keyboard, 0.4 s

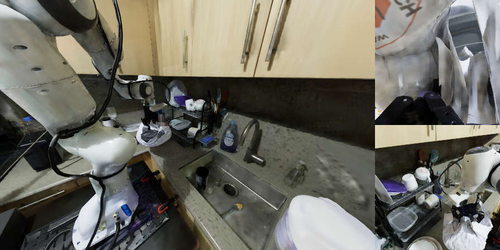R -255 343 702, 1 100 -1, -46 -1 -89, 43. Camera 579, 1 41 91, 100 -2 0

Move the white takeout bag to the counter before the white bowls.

> d46 f9 s1 q4 x40
